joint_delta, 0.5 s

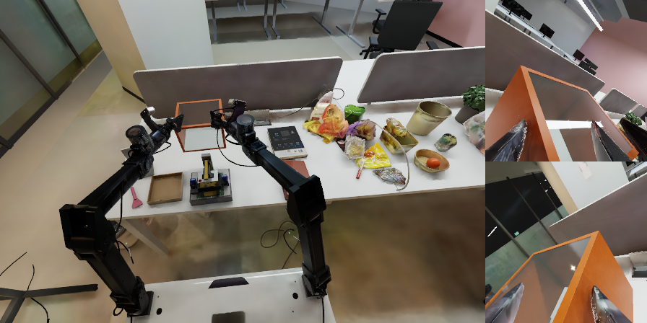R joints 26 117 104 16 -7 35, 571 -13 350, 85 53 4, 45 -68 -58, 64. L joints -9 105 88 24 22 -37, 564 152 353, 85 -51 7, -45 -67 59, 64. Camera -89 -68 831, 64 -3 -77, -9 -100 -3

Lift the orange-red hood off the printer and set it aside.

R505550466602422495499 L490567472618572497499
